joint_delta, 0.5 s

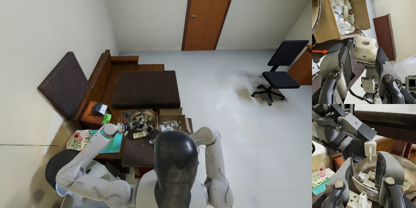R joints 34 -88 -46 -115 56 36 -78, 427 130 203, 71 65 27, 66 -75 5, 31. L joints -10 -13 1 -107 -64 -2 -37, 463 161 218, 42 -87 -27, -23 -39 89, 29. Camera -107 54 1078, 66 1 -75, -1 -100 -2

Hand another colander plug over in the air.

R495501508515500512507501 L498500498500500502500476
